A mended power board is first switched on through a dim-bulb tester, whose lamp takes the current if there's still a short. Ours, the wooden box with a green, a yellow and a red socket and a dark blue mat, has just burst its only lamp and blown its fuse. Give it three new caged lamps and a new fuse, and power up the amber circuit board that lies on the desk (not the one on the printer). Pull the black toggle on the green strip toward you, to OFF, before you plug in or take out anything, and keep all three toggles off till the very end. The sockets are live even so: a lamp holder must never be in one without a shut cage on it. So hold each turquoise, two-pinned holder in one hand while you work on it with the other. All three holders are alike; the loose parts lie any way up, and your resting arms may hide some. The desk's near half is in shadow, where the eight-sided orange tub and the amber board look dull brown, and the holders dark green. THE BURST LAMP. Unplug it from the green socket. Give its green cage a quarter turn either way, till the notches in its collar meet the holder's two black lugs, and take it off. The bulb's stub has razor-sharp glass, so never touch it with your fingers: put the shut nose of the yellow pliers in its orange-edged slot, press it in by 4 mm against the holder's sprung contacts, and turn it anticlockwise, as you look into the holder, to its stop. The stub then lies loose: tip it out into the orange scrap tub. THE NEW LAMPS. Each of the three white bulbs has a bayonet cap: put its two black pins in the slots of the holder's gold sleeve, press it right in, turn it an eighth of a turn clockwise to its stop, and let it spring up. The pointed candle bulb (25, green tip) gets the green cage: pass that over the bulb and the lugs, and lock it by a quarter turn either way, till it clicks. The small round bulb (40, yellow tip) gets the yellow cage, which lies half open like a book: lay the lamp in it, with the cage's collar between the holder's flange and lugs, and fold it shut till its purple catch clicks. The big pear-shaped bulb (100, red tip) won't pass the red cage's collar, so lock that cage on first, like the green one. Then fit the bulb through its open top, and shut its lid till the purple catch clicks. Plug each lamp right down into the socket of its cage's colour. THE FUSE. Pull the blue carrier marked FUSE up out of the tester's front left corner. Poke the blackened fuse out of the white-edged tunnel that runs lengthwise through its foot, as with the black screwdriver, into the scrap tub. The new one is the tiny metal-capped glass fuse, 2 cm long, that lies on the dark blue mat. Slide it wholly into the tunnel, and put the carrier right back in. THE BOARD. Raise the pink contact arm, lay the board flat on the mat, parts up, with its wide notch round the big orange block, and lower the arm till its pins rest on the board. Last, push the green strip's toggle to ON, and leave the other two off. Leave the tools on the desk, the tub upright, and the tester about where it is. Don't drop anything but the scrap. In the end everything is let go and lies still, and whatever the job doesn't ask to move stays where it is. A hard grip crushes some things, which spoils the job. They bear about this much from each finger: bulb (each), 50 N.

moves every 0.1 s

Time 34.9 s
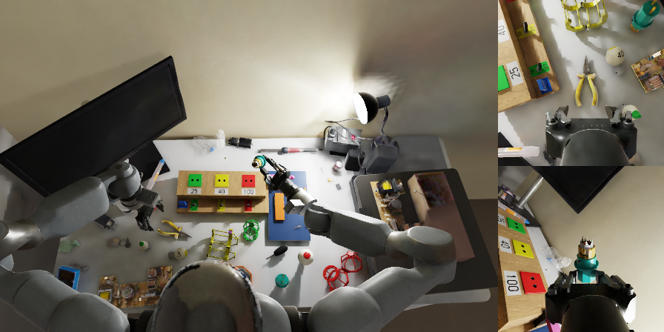C563 R517790402441515580548428549034e617722299 L428816351517598493465500406073e359707295

hold
hold
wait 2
L504509498
L507517497
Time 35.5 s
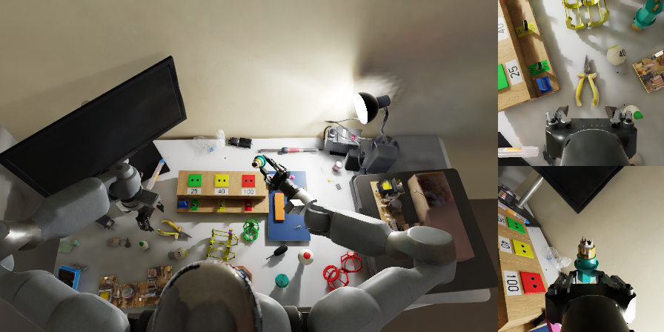C563 R517790402441515580548428549034e617722299 L428818351517598494465500406073e359707295

L507516495
L505512498501501499500
L504511500
L504511497
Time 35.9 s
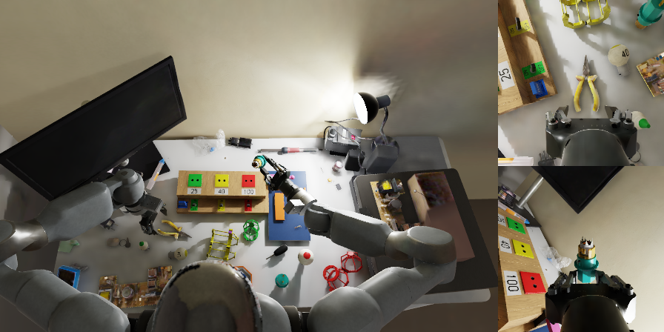C563 R517790402441515580548428549034e617722299 L430823350518598495465501406073e360709296

L504507499
L503506500
L502506500
L502507499
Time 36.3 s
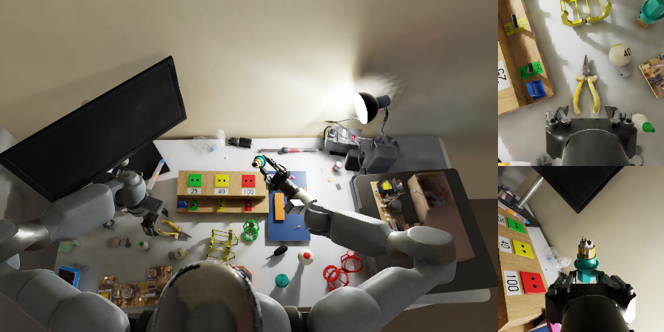C563 R517790402441515580548428549034e617722299 L430826350518598495465501406073e360710297

L503506499
L503506500
L503504500
L502502500500500500460
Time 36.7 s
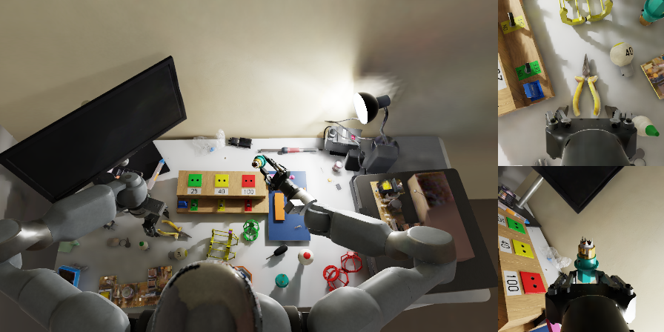C563 R517790402441515580548428549034e617722299 L430828350518598494465501406073e361711298

L502500500500500500460
L502500500500500500460
L502500500500500500460
L502500500500500500460
